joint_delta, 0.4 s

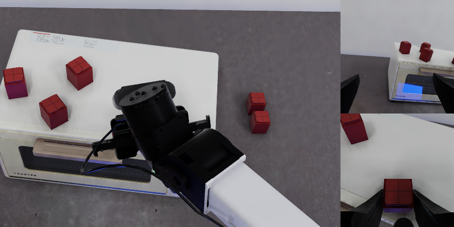R joints 36 102 95 -34 18 15, 441 -46 227, 72 16 -68, 23 -97 0, 35. L joints 2 16 23 -7 14 -11, 244 265 273, 97 -23 -4, -22 -95 20, 93. Camera -2 -6 921, 55 -10 -83, -5 -99 9

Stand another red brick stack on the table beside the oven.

R499502494509494494465
